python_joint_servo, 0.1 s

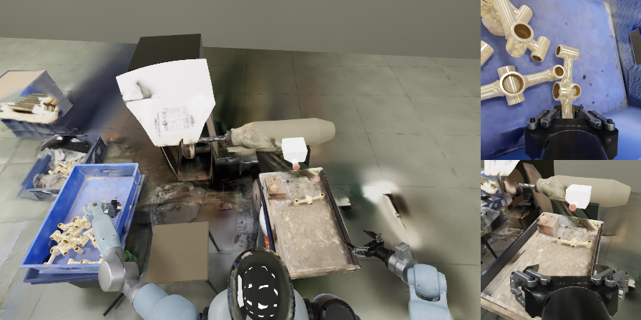R joints -127 53 108 122 50 -34 -51, 294 -450 721, 75 31 -58, 37 -93 -1, 104. L joints 1 -42 -4 -24 -118 38 -42, 645 697 500, 53 10 -84, 84 -21 50, 21. Camera -71 34 1744, 63 -3 -78, -8 -100 -2
right.servo_j([-2.224, 0.917, 1.890, 2.135, 0.870, -0.599, -0.895])
right.gripper.move(0.104)
left.servo_j([0.014, -0.739, -0.070, -0.425, -2.058, 0.658, -0.726])
left.gripper.move(0.021)

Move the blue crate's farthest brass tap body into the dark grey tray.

left.servo_j([0.008, -0.741, -0.068, -0.415, -2.056, 0.663, -0.723])
left.gripper.move(0.000)
